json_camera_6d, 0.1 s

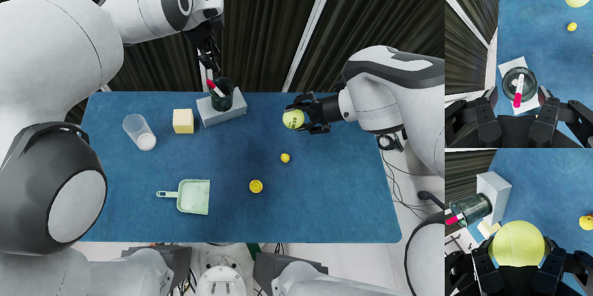R 226 -94 746, -66 12 74, 54 76 36, 63. L -21 -266 710, 36 35 87, 1 92 -38, 55. Camera 856, 0 -37 -93
{"right": {"position": [0.226, -0.094, 0.746], "rotation": [0.517, -0.638, 0.571, 0.542, 0.760, 0.359], "gripper": 0.063}, "left": {"position": [-0.021, -0.266, 0.710], "rotation": [0.935, -0.148, -0.324, 0.014, 0.925, -0.380], "gripper": 0.055}}

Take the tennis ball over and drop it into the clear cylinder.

{"right": {"position": [0.183, -0.101, 0.691], "rotation": [0.333, -0.754, 0.566, 0.470, 0.653, 0.594], "gripper": 0.023}, "left": {"position": [-0.034, -0.200, 0.687], "rotation": [0.801, -0.224, -0.555, 0.001, 0.928, -0.373], "gripper": 0.085}}
